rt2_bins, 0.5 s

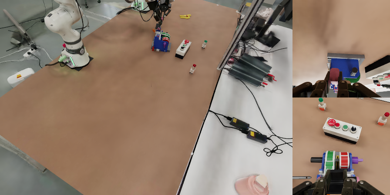R 426 -31 225, 49 12 -86, 32 -94 6, 28. L 354 182 144, 25 -71 -66, 94 35 -2, 17. Camera 859 -1163 863, -24 55 -80, 88 47 6

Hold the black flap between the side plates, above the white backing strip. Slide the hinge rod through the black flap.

0 127 132 115 127 126 129 255 128 128 128 128 128 128 254
